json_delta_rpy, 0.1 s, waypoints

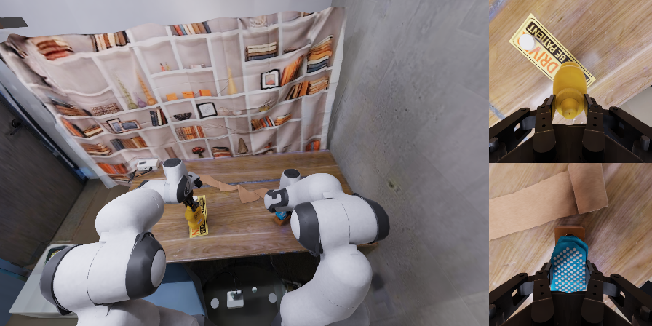R 482 -266 87, 0 -1 -100, -80 -59 0, 41. L 493 227 200, -1 0 -100, -62 -78 0, 39. Camera -74 -26 1088, 69 -4 -72, -9 -100 -3

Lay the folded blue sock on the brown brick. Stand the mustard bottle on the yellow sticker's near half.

{"right": {"position": {"x": 3.3, "y": -2.2, "z": -7.7}, "rotation": {"roll": 0.1, "pitch": -0.1, "yaw": 0.1}, "grip": 0.01}, "left": {"position": {"x": -0.1, "y": -2.1, "z": -11.3}, "rotation": {"roll": 0.0, "pitch": -0.2, "yaw": 0.3}, "grip": 0.00}}
